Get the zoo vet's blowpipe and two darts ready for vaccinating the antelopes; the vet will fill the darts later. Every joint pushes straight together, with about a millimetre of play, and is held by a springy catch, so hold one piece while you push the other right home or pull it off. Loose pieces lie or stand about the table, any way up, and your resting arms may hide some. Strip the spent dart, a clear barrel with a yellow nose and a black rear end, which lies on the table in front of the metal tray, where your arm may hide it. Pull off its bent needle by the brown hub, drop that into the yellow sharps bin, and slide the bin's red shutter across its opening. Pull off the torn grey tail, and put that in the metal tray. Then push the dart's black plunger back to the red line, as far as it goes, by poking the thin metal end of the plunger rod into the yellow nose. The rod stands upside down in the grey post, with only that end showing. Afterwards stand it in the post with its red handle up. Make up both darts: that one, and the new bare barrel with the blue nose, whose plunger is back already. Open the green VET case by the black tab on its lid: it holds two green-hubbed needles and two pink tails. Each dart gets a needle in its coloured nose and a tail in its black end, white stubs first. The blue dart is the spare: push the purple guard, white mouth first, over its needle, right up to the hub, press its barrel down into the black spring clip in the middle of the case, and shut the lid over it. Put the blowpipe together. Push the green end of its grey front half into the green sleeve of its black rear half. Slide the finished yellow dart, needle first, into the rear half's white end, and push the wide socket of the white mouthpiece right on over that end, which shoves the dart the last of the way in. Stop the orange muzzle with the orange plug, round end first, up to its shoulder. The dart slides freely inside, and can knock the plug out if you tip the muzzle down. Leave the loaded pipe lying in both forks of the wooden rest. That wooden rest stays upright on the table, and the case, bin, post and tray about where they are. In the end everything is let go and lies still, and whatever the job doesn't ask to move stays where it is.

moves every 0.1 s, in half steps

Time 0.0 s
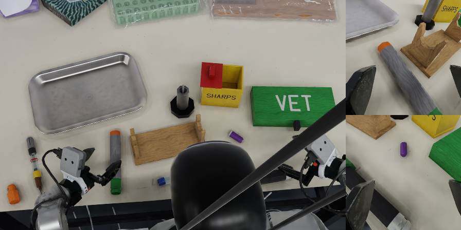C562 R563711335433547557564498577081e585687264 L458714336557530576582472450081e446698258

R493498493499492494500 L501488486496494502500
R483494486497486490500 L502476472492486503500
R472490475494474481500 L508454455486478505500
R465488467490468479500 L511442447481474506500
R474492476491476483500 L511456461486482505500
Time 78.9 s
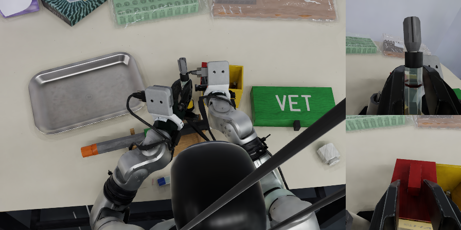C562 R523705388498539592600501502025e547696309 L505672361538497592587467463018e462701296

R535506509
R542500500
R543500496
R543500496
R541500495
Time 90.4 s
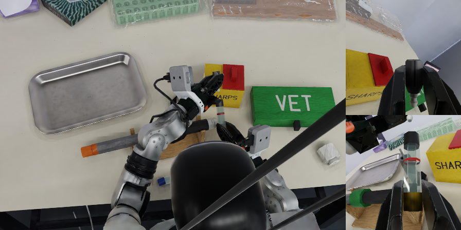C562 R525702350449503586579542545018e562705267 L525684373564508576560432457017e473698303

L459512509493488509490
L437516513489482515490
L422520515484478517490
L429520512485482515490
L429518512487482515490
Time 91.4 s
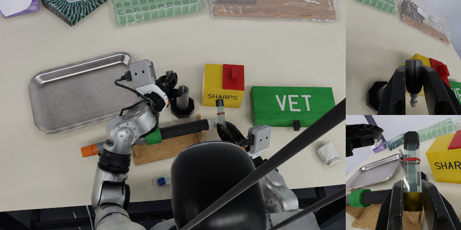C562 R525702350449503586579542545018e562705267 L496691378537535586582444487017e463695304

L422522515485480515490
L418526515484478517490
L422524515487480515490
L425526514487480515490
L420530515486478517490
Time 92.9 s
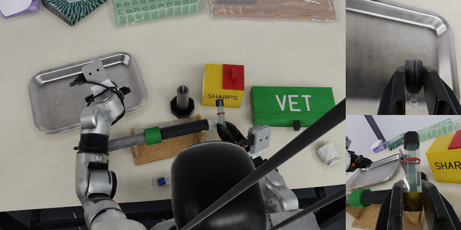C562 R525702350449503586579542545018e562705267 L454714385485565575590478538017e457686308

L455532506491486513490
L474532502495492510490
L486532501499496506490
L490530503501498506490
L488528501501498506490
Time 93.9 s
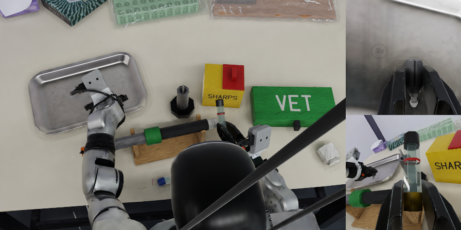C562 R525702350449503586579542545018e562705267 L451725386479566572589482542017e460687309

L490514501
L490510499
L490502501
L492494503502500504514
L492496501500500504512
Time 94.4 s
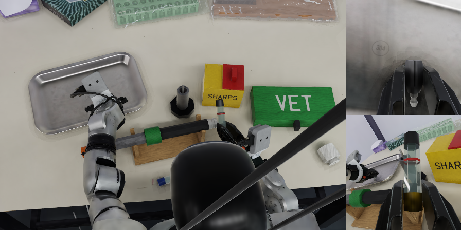C562 R525702350449503586579542545018e562705267 L451728386479567572589482543022e461687309

L494496501502500504510
L494496501
L496496502
hold
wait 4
L500492496
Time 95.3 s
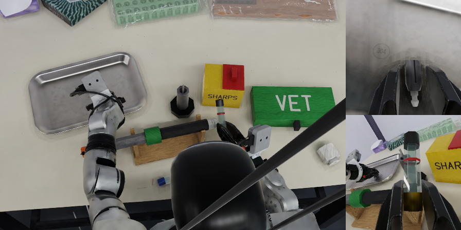C562 R525702350449503586579542545018e562705267 L450727386478565572589483542027e460687309

L503484492
L505476488
L509472487
L509466485
L510464483
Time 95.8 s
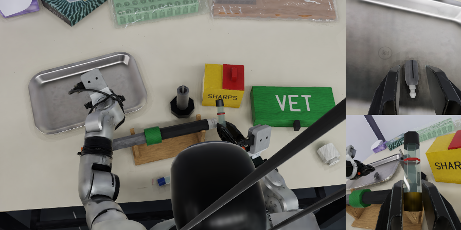C562 R525702350449503586579542545018e562705267 L450721384476565572589485542027e458688307

R487500493501494494490 L507476489
R475502486501486490490 L506490495
R456504472500476480490 L504502496
R445506465500468474490 L502502496
R435506460499464470490 L502502498
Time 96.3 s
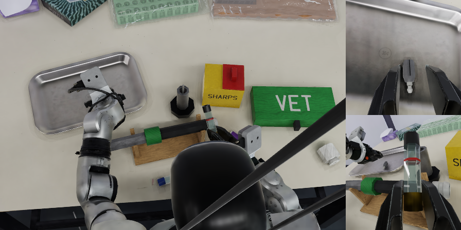C562 R518701345438508578575533557018e565705270 L451718383477565573589484542027e457688306

R433508460499466470490 L502504496
R433510458498466472490 L500504498
R436512456499466470490
R438514456499466470490
R438516456497466470490
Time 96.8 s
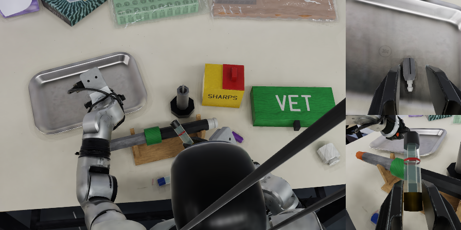C562 R503702337422522559563518576018e567704280 L451718383478565572589484543027e457688306

R438520456497466470490
R438522454495466469490
R438526454495466469490
R440528455495466469490
R444536457497466470490
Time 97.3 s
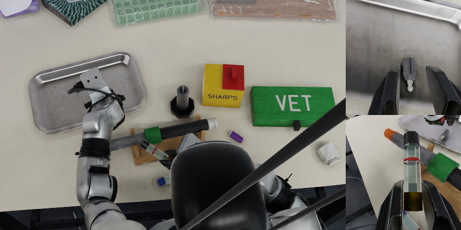C562 R490703329416537539545507589018e561703293 L451719383478566572589484543027e457688306

R445540459495466467490
R449544463497466468490
R451546466497466468490e457474556
R455554468497468468490
R455554468497468470490
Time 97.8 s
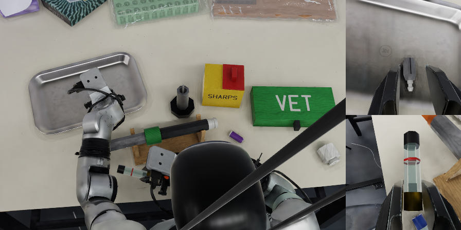C562 R478711321419556517520500598018e552699305 L451719383478566572589484543027e457688306

R458556472497468470490
R466552481498472474490
R477542492500482480490
R488538501501492490490
R493532507
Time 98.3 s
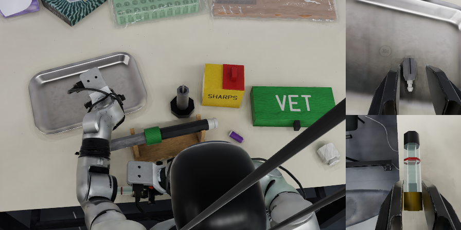C562 R472722314428570499499501600018e545694311 L451718383478566572589483543027e457688306

R495520510
R497518512
R499516514
R499516514
R499514514
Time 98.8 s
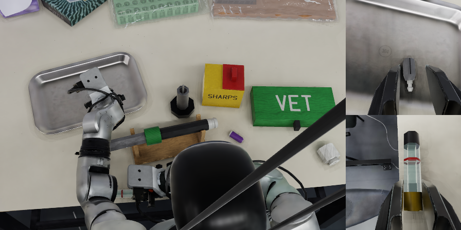C562 R472727314428570499499501600018e546695310 L451718383478566572589483543027e457688306

R497514512
R499510514
R499508514
R499506514
R499504512
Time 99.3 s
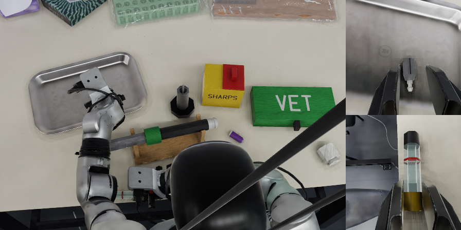C562 R472729314428570499499501600018e546695310 L451718383478566572589483543027e457688306

R499500512
R499498512502504500514
R499498514504504500512
R499498514504504500509
R497498512
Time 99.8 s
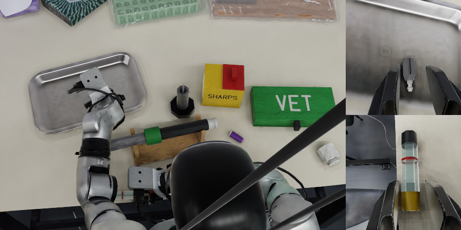C562 R472729315428570500500500600028e546695310 L451718383478566572589483543027e457688306

R497498508
R498498504
hold
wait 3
R508490499
R518482500
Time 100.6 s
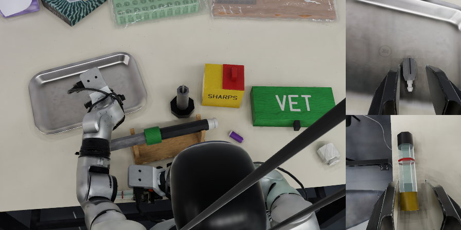C562 R472729316428570501501499600028e546695310 L451718383478566572589483543027e457688306

R532470499
R543464496
R531472493 L520492496498508502500
R515488491 L541484491496518504500
R505500492 L563470487496526504500
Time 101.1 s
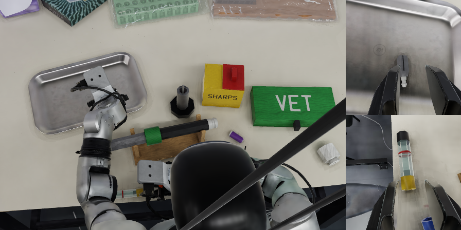C562 R477723317428569502501497600028e551694311 L455716382481566573591485537027e457688306

R505504494 L574466484494530505500
R505502494 L574462482494530505500
R505504494 L576460482492530505500
R504502496 L574458482491530507500
R502502498 L572460484491530507500
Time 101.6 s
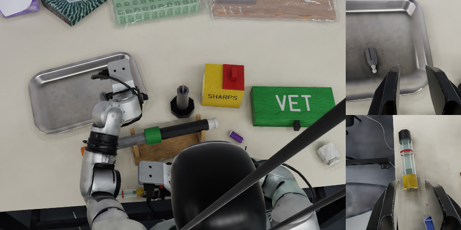C562 R478723316428569501501499600028e551694311 L470707379494569572598490517027e459686309

L570462484491530507500
L572464482489530507500
L570468482489528507500
L572478480487528507500
L572484480487528507500
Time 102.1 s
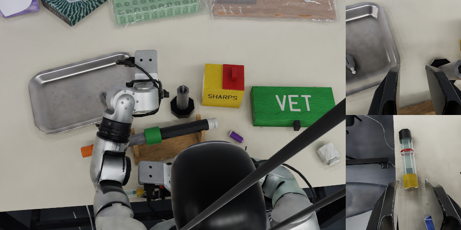C562 R478723316428569501501499600028e551694311 L486699377506573568600496496027e465680314

L570488482489526507500
L547496486492518505500
L537504489492514505500
L535508491492514503500
L539508493494514503500
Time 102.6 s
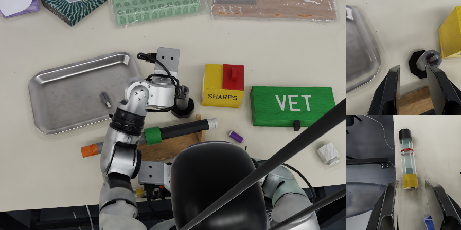C562 R478723316428569501501499600028e551694311 L497697374512577563598498483027e470676317

L533508495494512503500
L524508496496508504500
L518508496496506504500
L518506496498506504500
L518504498498506504500
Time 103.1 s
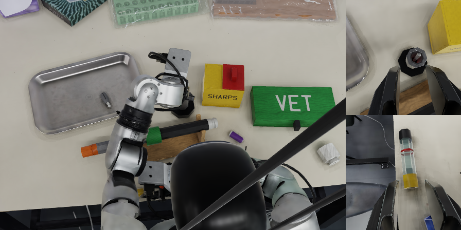C562 R478723316428569501501499600028e551694311 L502698373515579560597499476027e473675317

L516504497498506502500
L514506497498504502500
L508504499
L504502500e498492502
hold
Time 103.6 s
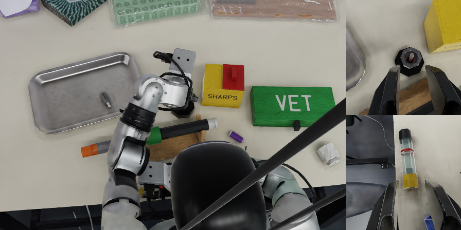C562 R478723316428569501501499600028e551694311 L503699373515579559597501474027e474674318

hold
L506502499
hold
hold
hold
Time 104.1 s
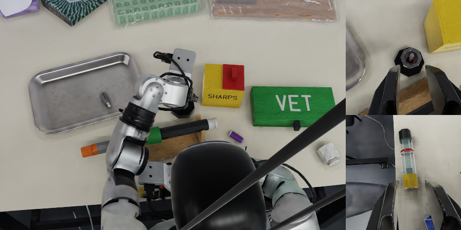C562 R478723316428569501501499600028e551694311 L504699373515579559597500474027e473673318

hold
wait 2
L501508506
L503516512
L498522518
L498522520
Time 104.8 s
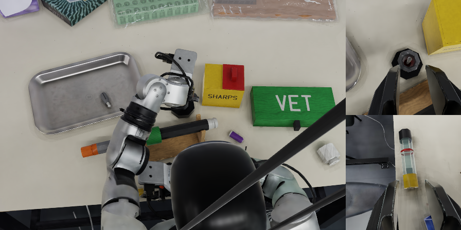C562 R478723316428569501501499600028e551694311 L505701375517580558596499474027e474673318

L498522518
L498520518
L499518516
L499516514
L499514512
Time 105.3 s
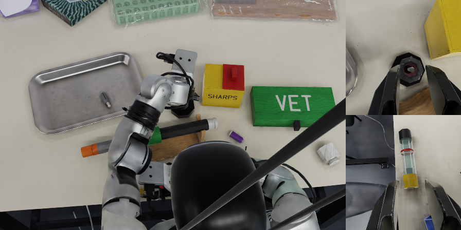C562 R478723316428569501501499600028e551694311 L506705378517580558597499474027e475672318

L499512510
L497506508502500502473
L498502504502500502473
L498500504502500502485
L496498504
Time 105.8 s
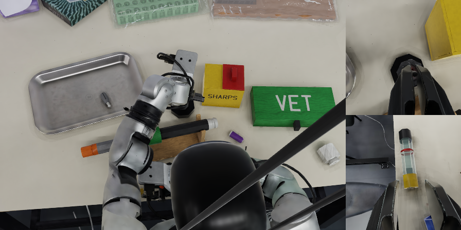C562 R478723316428569501501499600028e551694311 L506707378517580558596499474005e476672318

L496500504
hold
L498490502
L498480500
L498470500
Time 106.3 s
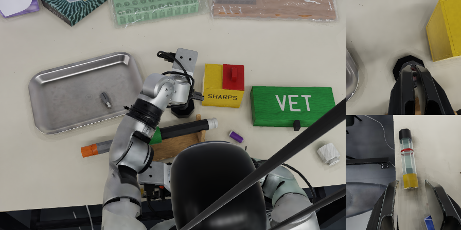C562 R478723316428569501501499600028e551694311 L505705379516579559596501473005e476670319

L500462500
L500456500
L498452500
L498446498
L498442498
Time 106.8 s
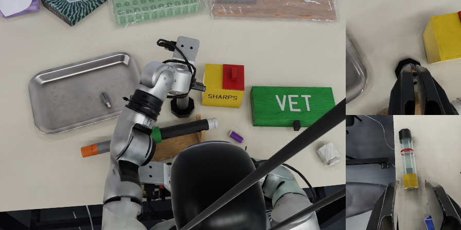C562 R478723316428570501501499600028e551694311 L506694379516579560596501473005e477664319

L498434498
L496432496
L496458496
L497490494494500499496
L498506496
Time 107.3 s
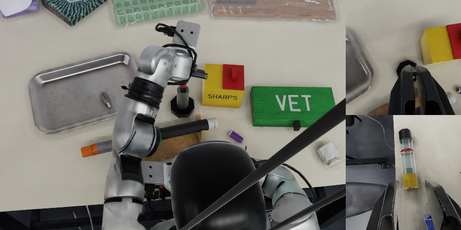C562 R478723316428570501501499600028e551694311 L506683379516579559597500474005e479654319

L498504498
L498504498
hold
hold
hold
